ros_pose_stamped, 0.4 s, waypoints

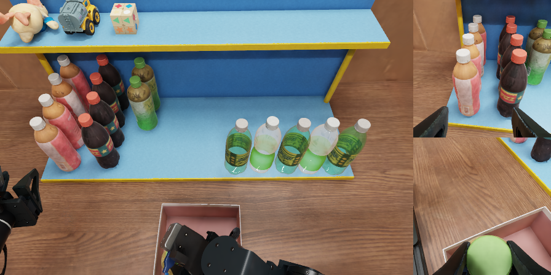R 134 43 192, 35 75 -57, 91 -42 0, 29. L 261 328 276, 96 8 -28, 8 -100 0, 50. Camera 24 -21 741, 56 0 -83, -2 -100 -1
right_pose: {position: {x: 0.1343, y: 0.0430, z: 0.1919}, orientation: {x: -0.746, y: -0.477, z: -0.392, w: 0.251}}
right_gripper: {position: 0.0290}
left_pose: {position: {x: 0.2608, y: 0.3280, z: 0.2758}, orientation: {x: -0.799, y: -0.033, z: -0.600, w: 0.027}}
left_gripper: {position: 0.0501}

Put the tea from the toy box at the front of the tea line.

right_pose: {position: {x: 0.1744, y: 0.0276, z: 0.2797}, orientation: {x: -0.747, y: -0.442, z: -0.427, w: 0.253}}
right_gripper: {position: 0.0000}
left_pose: {position: {x: 0.2609, y: 0.3277, z: 0.2757}, orientation: {x: -0.799, y: -0.032, z: -0.600, w: 0.027}}
left_gripper: {position: 0.0506}
